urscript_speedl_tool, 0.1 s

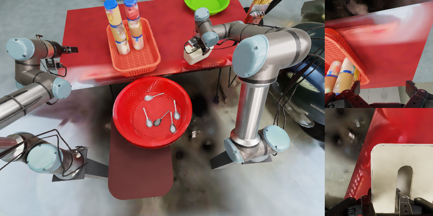R 258 843 835, 22 97 14, -53 -1 85, 43. L -501 637 651, 1 71 71, -100 0 1, 88. Camera 928, -1 90 44, 100 1 0

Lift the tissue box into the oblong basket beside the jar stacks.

speedl(in_tool([0.120, 0.147, -0.194, -0.17, 0.02, -0.68]), a=5) # right
rq_move(249) # right
speedl(in_tool([0.000, 0.000, 0.000, 0.00, 0.00, 0.00]), a=5) # left
rq_move(0) # left
